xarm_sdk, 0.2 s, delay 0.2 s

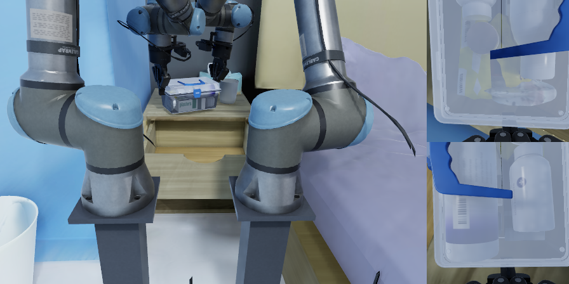R 651 -92 92, -8 15 -99, 91 41 -1, 0. L 547 117 92, 14 0 -99, -90 -42 -13, 0. Camera -564 15 376, 91 -8 -40, -7 -100 4
right.set_servo_cartesian([650.6, -92.1, 92.3, -179.4, -9.5, 113.9])
right.set_gripper_position(1)
left.set_servo_cartesian([546.9, 116.6, 91.8, -172.7, -3.5, -65.4])
left.set_gripper_position(5)

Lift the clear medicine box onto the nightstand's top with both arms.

right.set_servo_cartesian([676.9, -80.9, 91.1, -179.3, -10.1, 116.4])
right.set_gripper_position(3)
left.set_servo_cartesian([568.3, 116.9, 91.9, -172.2, -3.8, -63.4])
left.set_gripper_position(0)
